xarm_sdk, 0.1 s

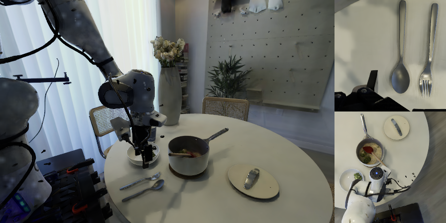R 370 -95 154, -9 1 -100, 12 99 -1, 83. Camera 158 -586 559, 53 77 -35, 82 -58 -2
arm.set_servo_cartesian([369.6, -94.7, 154.2, -179.6, -5.3, 172.8])
arm.set_gripper_position(850)

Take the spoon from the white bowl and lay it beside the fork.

arm.set_servo_cartesian([360.0, -88.7, 155.1, -179.9, -7.1, 171.9])
